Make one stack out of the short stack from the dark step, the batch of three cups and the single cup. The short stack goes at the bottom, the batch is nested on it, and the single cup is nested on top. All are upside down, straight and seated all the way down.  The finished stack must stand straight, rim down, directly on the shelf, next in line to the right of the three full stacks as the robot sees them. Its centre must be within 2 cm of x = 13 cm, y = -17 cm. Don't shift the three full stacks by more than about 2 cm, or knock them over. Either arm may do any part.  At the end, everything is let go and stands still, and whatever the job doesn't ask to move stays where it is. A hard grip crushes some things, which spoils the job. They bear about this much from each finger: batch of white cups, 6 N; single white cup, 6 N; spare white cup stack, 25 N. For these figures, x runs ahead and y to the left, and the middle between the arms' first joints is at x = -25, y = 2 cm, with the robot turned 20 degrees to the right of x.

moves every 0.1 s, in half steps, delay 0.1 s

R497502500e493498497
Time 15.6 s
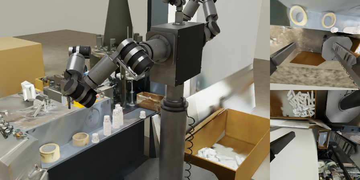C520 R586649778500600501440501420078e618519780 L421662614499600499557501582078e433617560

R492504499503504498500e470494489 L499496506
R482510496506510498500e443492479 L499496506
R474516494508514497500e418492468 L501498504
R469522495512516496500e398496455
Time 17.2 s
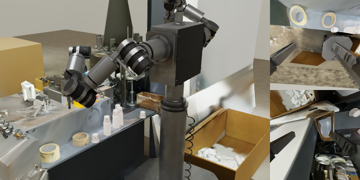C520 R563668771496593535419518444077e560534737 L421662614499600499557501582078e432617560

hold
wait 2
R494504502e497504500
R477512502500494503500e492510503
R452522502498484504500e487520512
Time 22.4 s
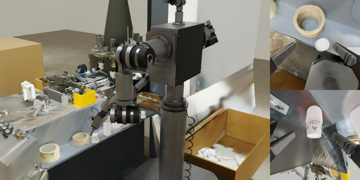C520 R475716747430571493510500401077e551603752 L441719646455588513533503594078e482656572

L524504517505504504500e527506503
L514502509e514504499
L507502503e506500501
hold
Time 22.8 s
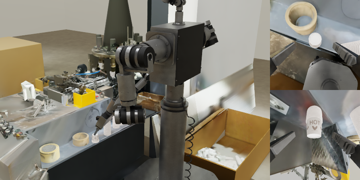C520 R475716747430571493510500401077e551603752 L446720649453587517535501594078e487657573

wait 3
R494504499500500500495 L496508501500500500495
R492510499500500500495 L491514504500500500495
R493512497500500500490 L491516504500500500490
R494510499500500500490 L492514503500500500490e517502507
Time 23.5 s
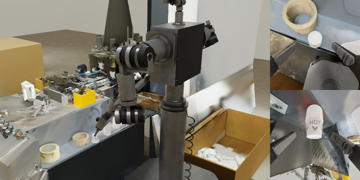C520 R474717747430571493510500401070e552605752 L445723649453587517535501594071e487657573

R494510499500500500490 L492512503500500500490e520502508
R494508499501500502491 L495512504500498500491
R496508498 L494510502
R496508498 L495508504
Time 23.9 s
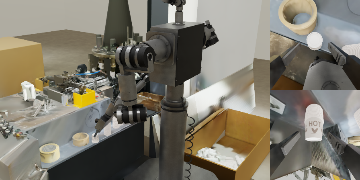C520 R472719747429570493510500401056e553608751 L444725650453587516534501594057e489658574

R497506500e504510509 L495508504
R497506500e504508509 L494508502
R498506501 L496506501
R499506498 L497506502
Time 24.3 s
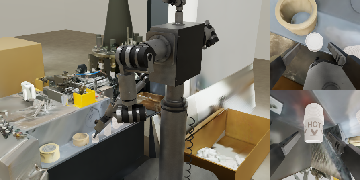C520 R472720747429570493510500401056e554610752 L443727650453587516534501594057e488657575

R497504500 L497506502
R497504500 L497504500
L497504500
R500504500 L497504502
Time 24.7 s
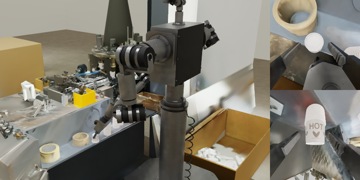C520 R471721748429570493510500401056e554612752 L442728650453587516534501594057e488657575

R498504501 L497504502
R499502498 L498504501
R499502498 L498504501
R497504500 L498502501
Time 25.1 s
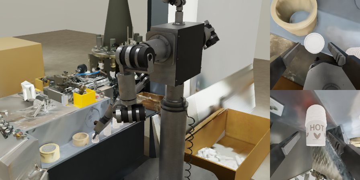C520 R471722748429571493510501400056e555613751 L442729651453587516534501594057e488657576

R497504500 L497502502
L496504501
R500502500 L497504500
R497504500 L498504501
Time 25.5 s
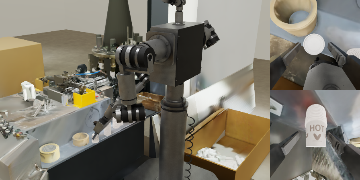C520 R471722748429571493510501400056e555614751 L441730651453587516534501594057e487657576

L498504501
Re501502509
Re500500510
hold
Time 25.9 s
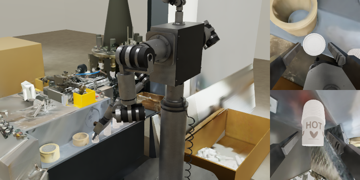C520 R469722747429570493510500401056e555615751 L441731651453587516534501594057e487657576

hold
hold
hold
hold
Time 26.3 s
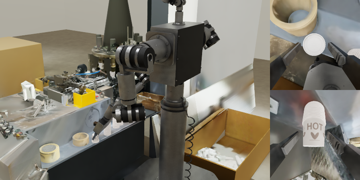C520 R469722747429570493510500401056e555615751 L441731651453587516534501594057e487657576

R500500500500500500495 L500500500500500500495
R500500500500500500495 L500500500500500500495
R500500500500500500490 L500500500500500500490
R500500500500500500490 L500500500500500500490
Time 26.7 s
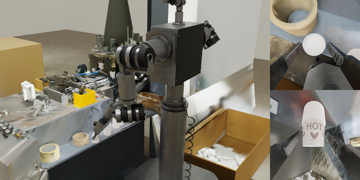C520 R469722747429570493510500401048e555615751 L441731651453587516534501594049e487657576

R500500500500500500490 L500500500500500500490
R500500500500500500492 L500498500500500500491
hold
hold
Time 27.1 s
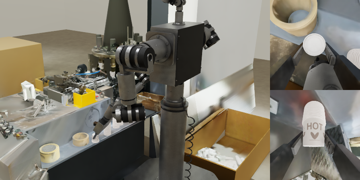C520 R469722747429570493510500401037e555614751 L441730651453587516534501594037e487657576

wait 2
R500488500 L500488500
R500476500 L500476500
R498472501 L500474500
R498470501 L500474500
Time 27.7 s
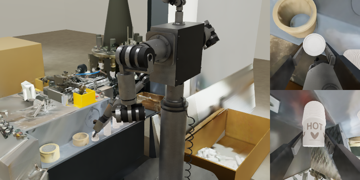C520 R470720746430571493511500401037e554611753 L441727651453587516534501594037e487657576

R498470501 L500474500
R498474504 L500476500
R498486501 L500488500
R498496501
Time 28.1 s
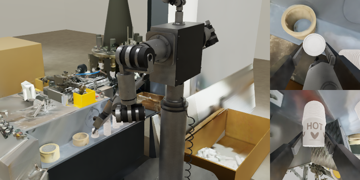C520 R470714746430571493510500401037e552605754 L441722651453587516534501594037e487657576

hold
hold
R524514448502480499500e499504491
R578540358502446499500e498514474
R592540350499442498500e499516471
